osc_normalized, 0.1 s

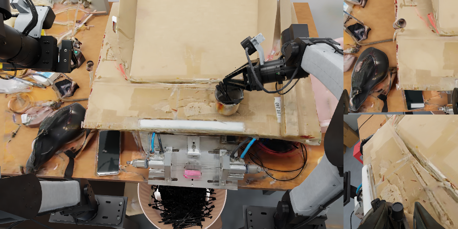R 345 -111 229, 7 90 -42, 78 -32 -54, 26. L 273 314 363, 48 0 -88, 0 -100 0, 98. Camera -81 -4 778, 48 7 -87, 7 -100 -4

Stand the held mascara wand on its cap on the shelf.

[0.000, 0.001, 0.002, 0.000, 0.000, 0.000, 0.91, 0.000, 0.000, 0.000, 0.000, 0.000, 0.000, -1.00]
